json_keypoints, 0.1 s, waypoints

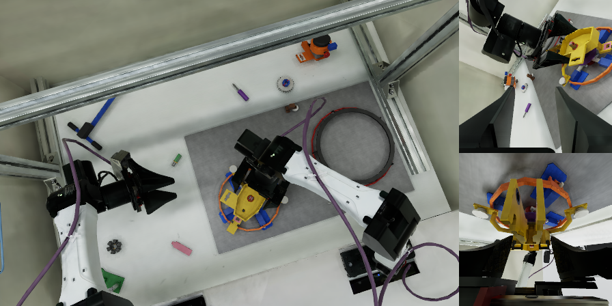R 261 -4 86, -19 20 -96, -74 -68 1, 86. L 331 191 210, 11 -94 -32, -57 21 -80, 50. Camera 233 70 956, 18 -5 -98, -28 -96 0
{"right": {"points": [283.8, -27.6, 201.3, 300.0, 32.0, 85.6, 222.1, -39.4, 86.2]}, "left": {"points": [317.7, 303.6, 249.0, 310.8, 198.0, 182.4, 350.7, 183.5, 238.0]}}

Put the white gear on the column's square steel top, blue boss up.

{"right": {"points": [284.9, -30.8, 211.5, 300.9, 28.1, 95.3, 223.0, -44.1, 96.5]}, "left": {"points": [317.5, 303.1, 249.6, 310.7, 198.3, 182.0, 350.2, 183.1, 237.4]}}
